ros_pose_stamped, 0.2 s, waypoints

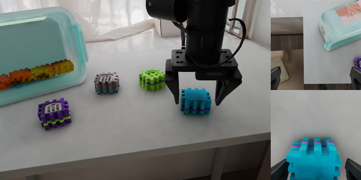R 228 -136 26, 7 -4 -100, -24 -97 2, 70. L 272 363 313, 47 3 -88, 3 -100 -1, 90. Camera -101 6 251, 86 -6 -51, -9 -99 -4
right_pose: {position: {x: 0.2282, y: -0.1356, z: 0.0259}, orientation: {x: 0.992, y: -0.120, z: 0.035, w: 0.015}}
right_gripper: {position: 0.0699}
left_pose: {position: {x: 0.2720, y: 0.3630, z: 0.3132}, orientation: {x: -0.970, y: -0.015, z: -0.241, w: 0.010}}
left_gripper: {position: 0.0896}

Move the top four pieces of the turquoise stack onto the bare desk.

right_pose: {position: {x: 0.2319, y: -0.1326, z: 0.0239}, orientation: {x: 0.992, y: -0.121, z: 0.042, w: 0.008}}
right_gripper: {position: 0.0701}
